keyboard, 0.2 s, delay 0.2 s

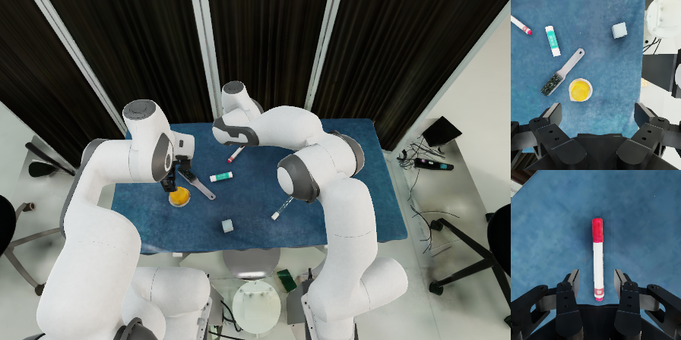R -70 1075 709, -1 100 1, 79 1 -62, 41. L -243 836 423, 1 100 2, 2 2 -100, 85. Camera 1160, 1 88 47, 100 -1 0

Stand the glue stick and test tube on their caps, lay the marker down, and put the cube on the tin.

R> x1
